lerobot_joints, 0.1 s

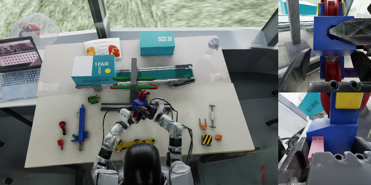R joints -39 -1 -15 -3 45 64 12, 361 7 108, 61 77 -21, 44 -55 -71, 60. L joints -25 25 -14 -12 -36 28 -9, 353 19 93, 75 -63 -17, -61 -77 19, 64. Camera -30 8 1063, 45 0 -90, -3 -100 -2
{"right_j1.pos": -38.6, "right_j2.pos": -0.7, "right_j3.pos": -15.0, "right_j4.pos": -3.2, "right_j5.pos": 44.6, "right_j6.pos": 64.0, "right_j7.pos": 12.0, "right_grip.pos": 73, "left_j1.pos": -24.5, "left_j2.pos": 25.2, "left_j3.pos": -14.3, "left_j4.pos": -12.2, "left_j5.pos": -36.1, "left_j6.pos": 28.1, "left_j7.pos": -8.8, "left_grip.pos": 78}

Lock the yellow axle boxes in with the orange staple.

{"right_j1.pos": -38.6, "right_j2.pos": -0.7, "right_j3.pos": -15.0, "right_j4.pos": -3.2, "right_j5.pos": 44.6, "right_j6.pos": 64.0, "right_j7.pos": 12.0, "right_grip.pos": 24, "left_j1.pos": -26.3, "left_j2.pos": 23.6, "left_j3.pos": -15.4, "left_j4.pos": -9.2, "left_j5.pos": -35.2, "left_j6.pos": 27.4, "left_j7.pos": -8.9, "left_grip.pos": 78}
